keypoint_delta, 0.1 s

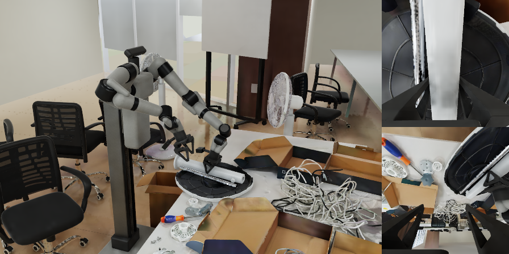R -7 716 1554, 41 91 -11, 26 0 97, 89. L 107 910 1777, -21 97 14, 54 -1 84, 52. Camera 968, 0 34 94, 100 0 0

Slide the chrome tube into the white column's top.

R500500500499500500499501500 L501497500479501466522501534
